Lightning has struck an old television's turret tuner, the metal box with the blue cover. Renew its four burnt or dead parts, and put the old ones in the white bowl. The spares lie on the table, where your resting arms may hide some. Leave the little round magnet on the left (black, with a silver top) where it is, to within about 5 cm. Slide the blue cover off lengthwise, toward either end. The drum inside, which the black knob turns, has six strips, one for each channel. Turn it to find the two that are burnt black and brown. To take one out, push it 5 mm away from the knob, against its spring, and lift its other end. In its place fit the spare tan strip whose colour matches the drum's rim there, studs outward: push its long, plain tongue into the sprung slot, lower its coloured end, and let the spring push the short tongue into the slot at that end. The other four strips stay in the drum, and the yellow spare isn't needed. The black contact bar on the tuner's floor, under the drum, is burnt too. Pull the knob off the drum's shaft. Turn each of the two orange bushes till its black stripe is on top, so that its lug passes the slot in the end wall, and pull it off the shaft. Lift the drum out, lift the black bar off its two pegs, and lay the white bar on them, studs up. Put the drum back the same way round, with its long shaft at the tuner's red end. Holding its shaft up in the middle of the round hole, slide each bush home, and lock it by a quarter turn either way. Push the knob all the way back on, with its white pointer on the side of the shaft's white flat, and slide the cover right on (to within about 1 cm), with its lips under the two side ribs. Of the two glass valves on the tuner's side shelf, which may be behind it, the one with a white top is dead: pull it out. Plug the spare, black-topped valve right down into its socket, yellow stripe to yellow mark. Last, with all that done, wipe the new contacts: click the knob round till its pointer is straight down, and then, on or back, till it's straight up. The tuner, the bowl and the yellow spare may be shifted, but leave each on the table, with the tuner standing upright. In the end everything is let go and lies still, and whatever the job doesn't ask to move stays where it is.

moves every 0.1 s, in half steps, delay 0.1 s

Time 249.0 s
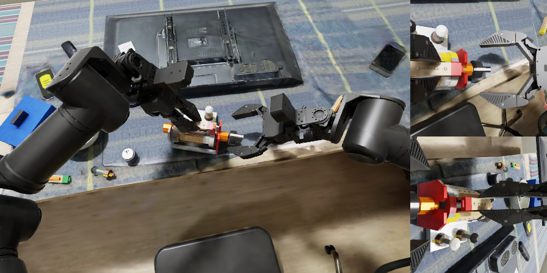C567 R514653318422561512514500599101e634596259 L495643320552585497485505401021e414599254

hold
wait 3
R489508502 L500506500
R477518504 L500512500498498502490
R471524503 L500514500
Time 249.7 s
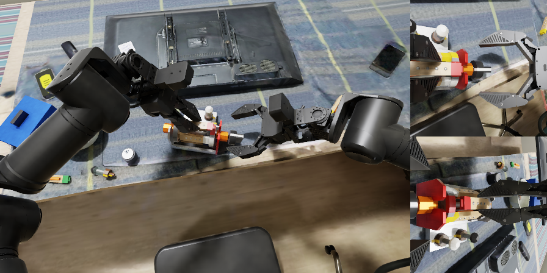C567 R513653318422561512515500599101e633597260 L495644320552585496486505401021e414600254

R471524501500500498500 L500514500
R473524502 L500514502
R471522503500498498500 L500516500498500500490
R483514503498500498460 L500510500
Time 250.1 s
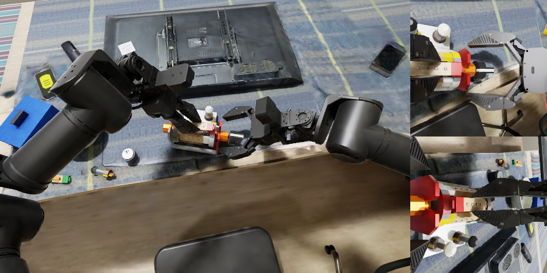C567 R507658319422562512514500599101e629602263 L494646320552585496487504401021e414600254

R494504501500500500460 L500504500
R502500502500500500460
R500500500500500500460
R500500500500500500460
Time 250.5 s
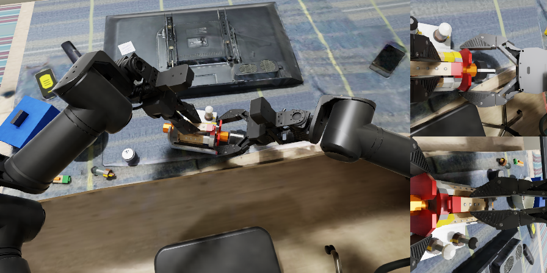C567 R506659319422562511514500599088e627603265 L494647320552585496487503401021e414601254

R500500500500500500460
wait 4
L498500500
hold
L494502499
L490502500
L488502500
